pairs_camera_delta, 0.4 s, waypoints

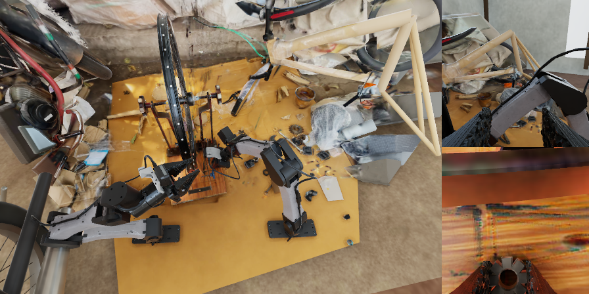R -34 89 1047, -56 49 67, -8 -84 54, 27. L -81 56 581, 81 -57 12, 56 70 -45, 39. Camera 958, -2 -53 -84

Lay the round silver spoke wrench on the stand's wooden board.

R: position x=+1 y=+1 z=-1 rotation rx=+0.0 ry=+0.6 rz=-0.1 grip=-2 | L: position x=-5 y=-4 z=-14 rotation rx=+1.6 ry=+2.6 rz=-0.5 grip=+1
